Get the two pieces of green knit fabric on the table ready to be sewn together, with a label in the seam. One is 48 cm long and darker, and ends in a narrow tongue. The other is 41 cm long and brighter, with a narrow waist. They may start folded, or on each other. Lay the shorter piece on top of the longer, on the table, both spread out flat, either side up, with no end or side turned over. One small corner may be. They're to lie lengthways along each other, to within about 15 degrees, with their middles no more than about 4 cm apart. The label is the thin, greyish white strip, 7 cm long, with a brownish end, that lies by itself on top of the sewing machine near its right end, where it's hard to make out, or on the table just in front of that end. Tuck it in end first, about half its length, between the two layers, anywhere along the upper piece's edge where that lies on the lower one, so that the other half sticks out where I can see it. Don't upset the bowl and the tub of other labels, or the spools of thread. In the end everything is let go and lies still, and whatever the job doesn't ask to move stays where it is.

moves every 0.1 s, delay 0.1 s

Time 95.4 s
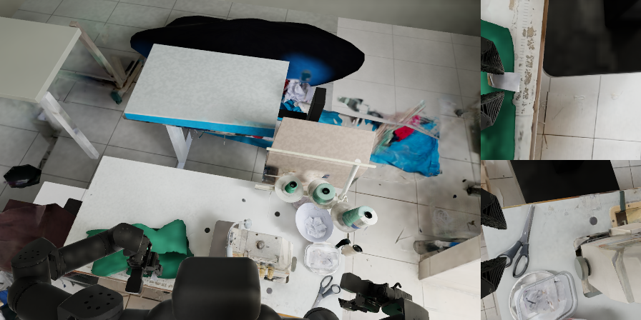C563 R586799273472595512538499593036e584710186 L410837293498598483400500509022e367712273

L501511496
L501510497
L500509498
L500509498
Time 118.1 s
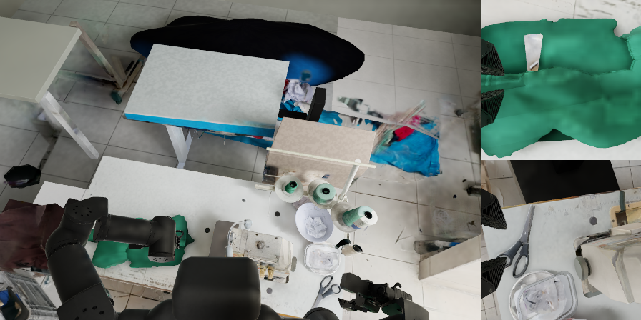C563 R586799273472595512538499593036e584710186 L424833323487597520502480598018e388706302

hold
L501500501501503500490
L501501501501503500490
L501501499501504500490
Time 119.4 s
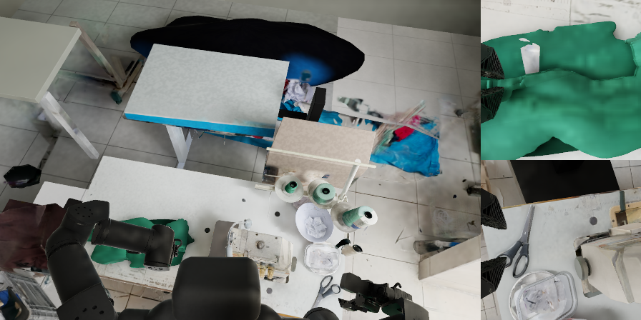C563 R586799273472595512538499593036e584710186 L424836319488597521511480597010e388706302

L501498504
L500499502
hold
hold
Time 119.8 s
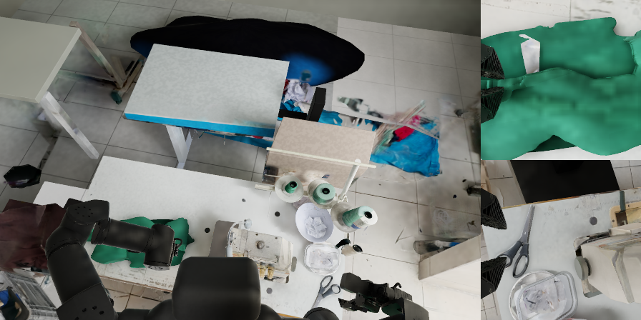C563 R586799273472595512538499593036e584710186 L424835320488597522511480597010e388706302

hold
L500501496500503500491
L499502492500507500491
L498506489499505500491
L498508492
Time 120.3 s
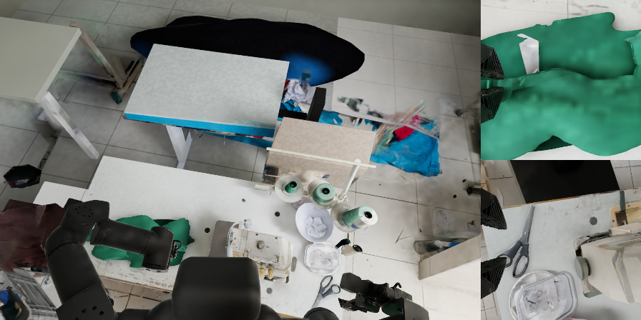C563 R586799273472595512538499593036e584710186 L424836319490597523516479596010e388706302

L499508495499501500491
L499509495
L499509495
L499510495
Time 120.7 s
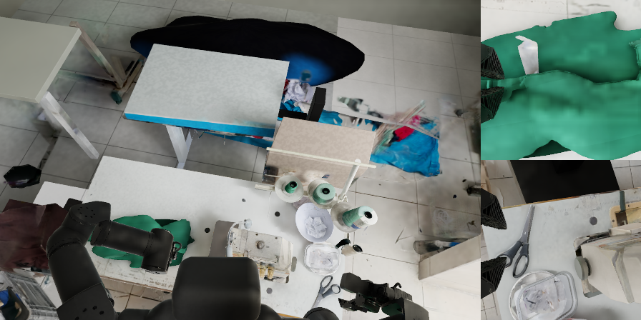C563 R586799273472595512538499593036e584710186 L424838319490597523517479596010e388707302

L499510495
L499507494
L499505493
L499504493
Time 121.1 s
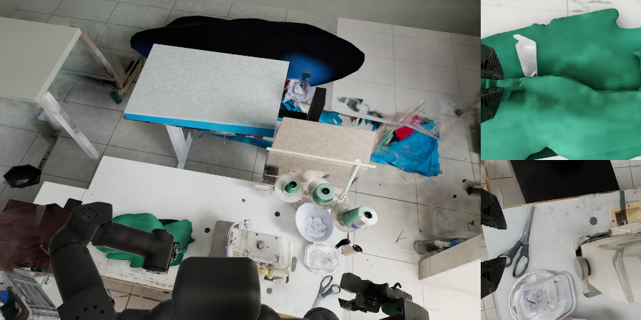C563 R586799273472595512538499593036e584710186 L424840319490597524517478596009e389708302

L499503493
L499503493
L499503493
L499503494
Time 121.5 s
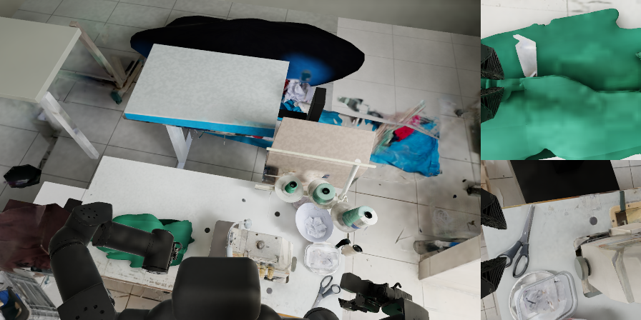C563 R586799273472595512538499593036e584710186 L424840319490597523517478596009e389708302

L499503494
L499503494
L499503494
L499503494
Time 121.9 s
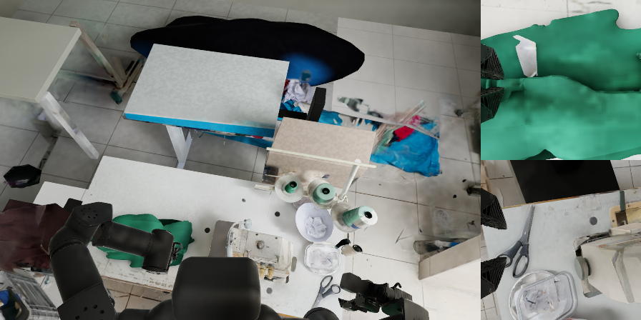C563 R586799273472595512538499593036e584710186 L424840319490597523517479596009e389708302

L500502495
L500502495
L499502495
L499502495
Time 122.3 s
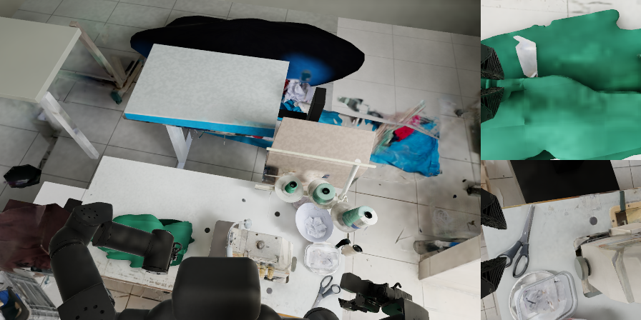C563 R586799273472595512538499593036e584710186 L424840319490597523517479596009e389708302

L499502495
L499502495
L499502495
L499502495
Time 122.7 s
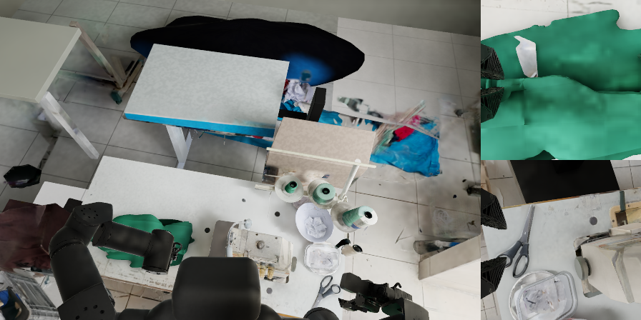C563 R586799273472595512538499593036e584710186 L424840319490597523517479596009e389708302

L499502495
L499502495
L499502495
L499502496
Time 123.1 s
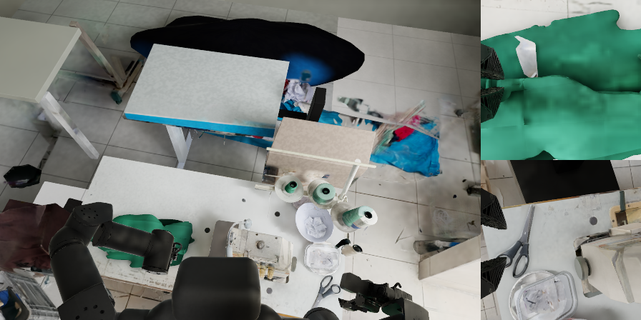C563 R586799273472595512538499593036e584710186 L424840319490597523517479596009e389708302

L499502496
L499502496
L499502496
L499502496
L499502496
L499502496
L499502496
L499502496
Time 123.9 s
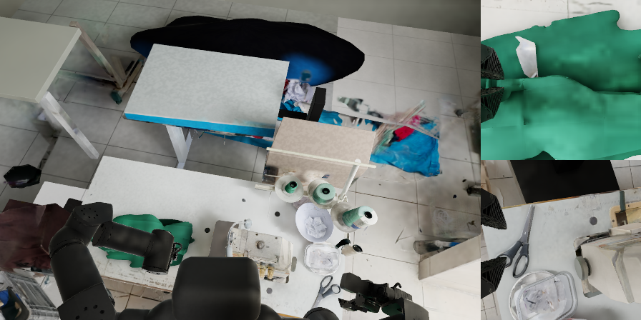C563 R586799273472595512538499593036e584710186 L424841318490597523517479596009e389708302

L499502496
L499502496
L499502496
L499502496
L499502496
L499502496
L499501497
L499501497
L499501497
L499501497
L499501497
L499501497
L499501497
L499501497
L499501497
L499501497
L499501497
L499501497
L499501497
L499501497
L499501497
L499501497
L499501497
L499501497
L499501497
L499501497
L499501497
L499501497
L499501497
L499501497
L499501497
L499501497
L499501497
L499501497
L499501497
L499501497
L499501497
L499501497
L499501497
L499501497
L499501497
L499501497
L499501497
L499501497
L499501497
L499501497
L499501497
L499501497
L499501497
L499494498
L499486499
L499483501500499500492
L500484504501498500492
L500489503501492500492
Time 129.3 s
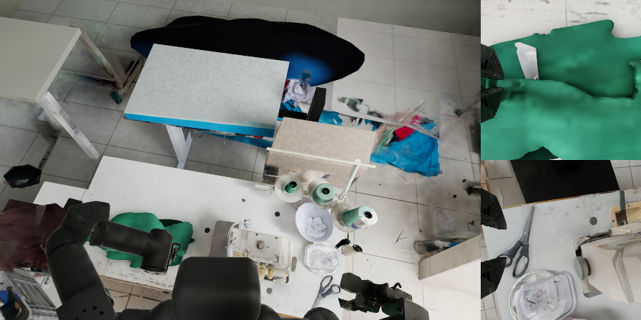C563 R586799273472595512538499593036e584710186 L423836316489597521516481597009e387707301

L500494501501486500492
L500499498501483500492
L499501497501483500492
L500500499501491499492
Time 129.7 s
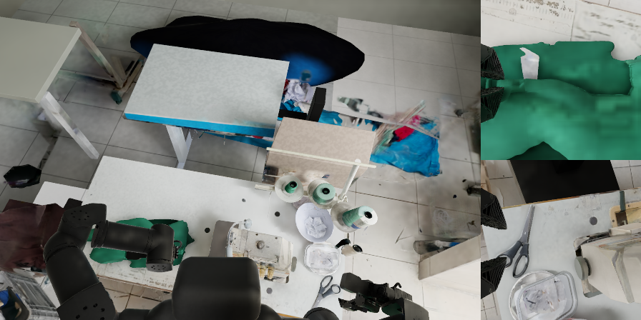C563 R586799273472595512538499593036e584710186 L423835315484597519494480598009e386709299

hold
L500499502
L501499502
L501499502
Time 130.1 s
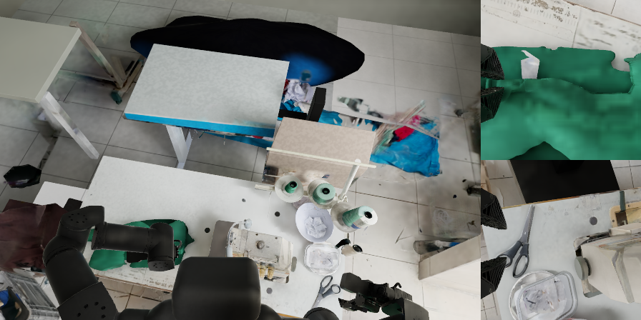C563 R586799273472595512538499593036e584710186 L422835315484597519492479598009e385710298

L501499502
L501499501
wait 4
L500503501
L500506500
L499508498
L499508496
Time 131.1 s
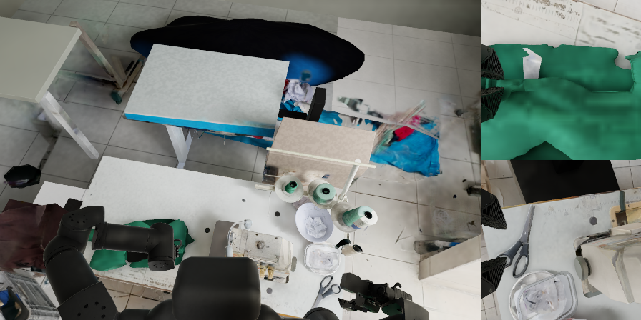C563 R586799273472595512538499593036e584710186 L423836316485597520492479597009e386711298

L498509496
L498509497
L498506497
L498503497
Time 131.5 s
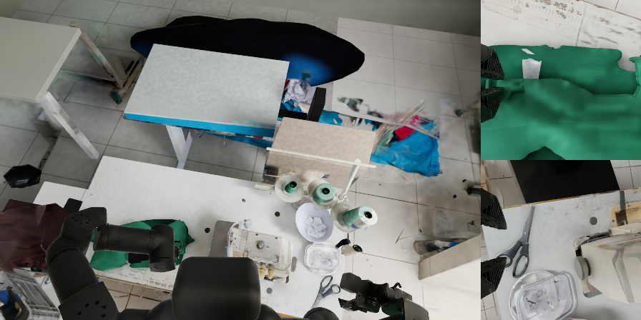C563 R586799273472595512538499593036e584710186 L423838316485597520492479597009e387712298

L498502497
L498502497
L499501498
hold
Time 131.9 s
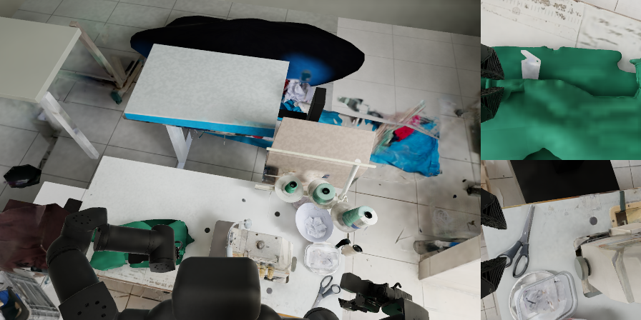C563 R586799273472595512538499593036e584710186 L423839315485597520492479597009e387713298

hold
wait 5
L499500501500500500522
L500500502500500500522
L500500503500500500518
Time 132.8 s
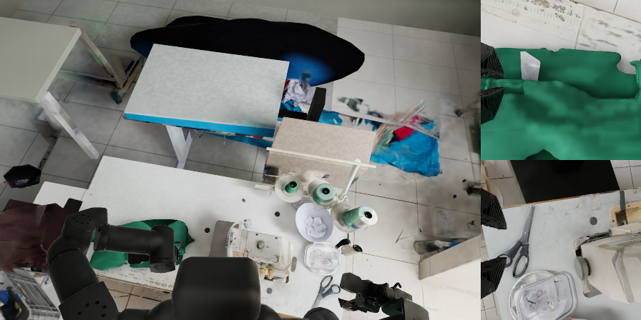C563 R586799273472595512538499593036e584710186 L423839314484597519492480598023e387712298

L501499503500500500507
L500478503
L499457503
L497448511501500499517
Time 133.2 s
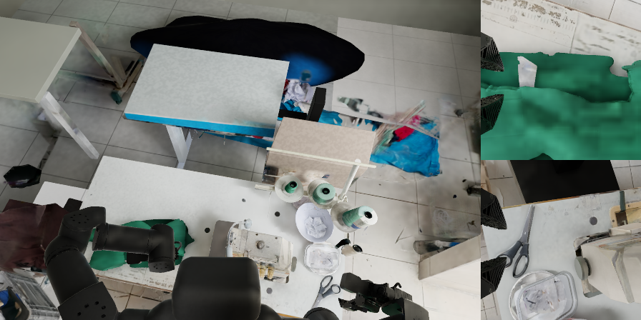C563 R586799273472595512538499593036e584710186 L421834313483597518492481598029e385710298

L494448515500500500517
L490448518500500501530
L490448520500501501522
L487449519499501501531
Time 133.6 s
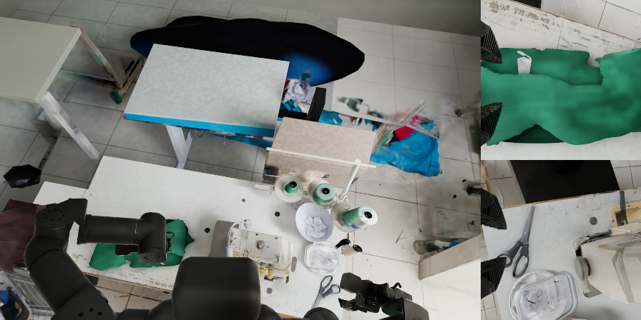C563 R586799273472595512538499593036e584710186 L416811317481597514493484598058e378696297

L486449518500500501522e488455498
L492468514501500500514e494470499
L499488510502501500506
L501498501
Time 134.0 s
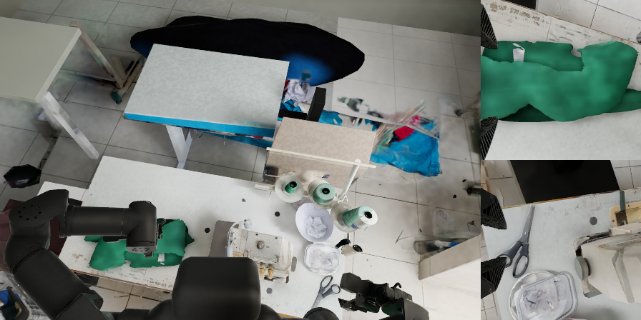C563 R586799273472595512538499593036e584710186 L413799321480597514493485599079e374685297

hold
L502499501
L502499501
L502499501
L501499501
hold
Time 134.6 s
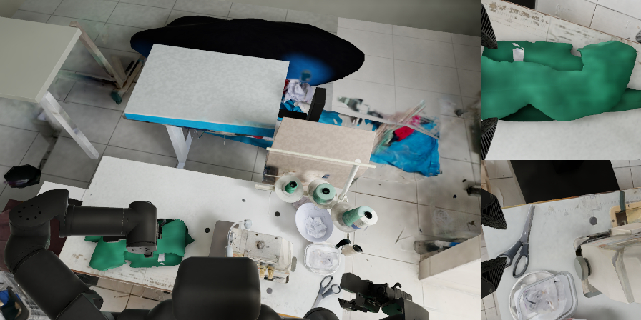C563 R586799273472595512538499593036e584710186 L413799321480597514494485599080e375685297

hold
hold
hold
hold
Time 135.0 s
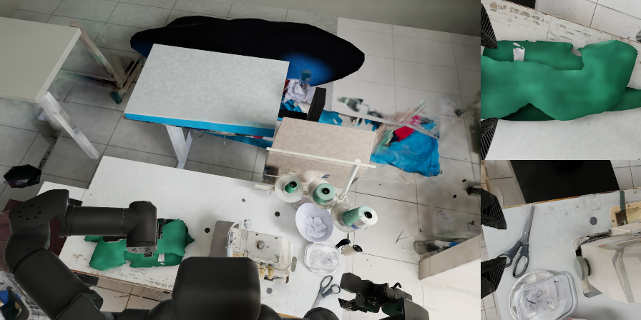C563 R586799273472595512538499593036e584710186 L413799321481597514494485599080e375685297

hold
hold
hold
hold
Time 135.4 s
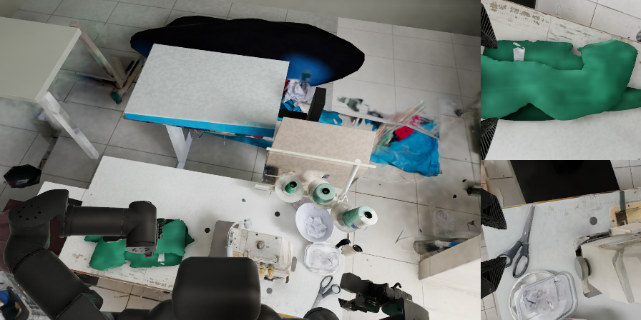C563 R586799273472595512538499593036e584710186 L413799321481597514494484599080e374684297

hold
hold
hold
hold
